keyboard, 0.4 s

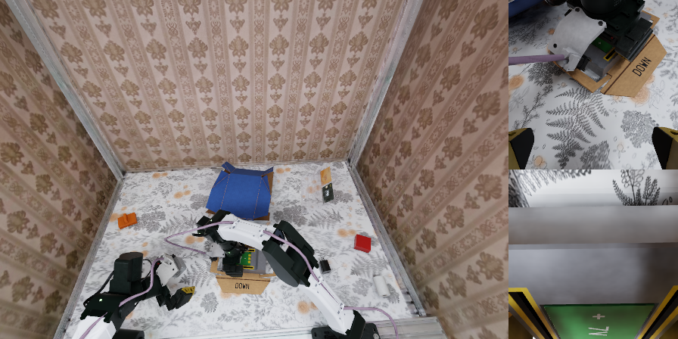R -60 869 349, 24 97 -2, 8 0 100, 82. L -230 778 258, 63 62 46, 59 -1 -80, 93. Camera 896, -1 74 67, 100 1 0

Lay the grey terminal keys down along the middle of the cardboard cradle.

R> x41
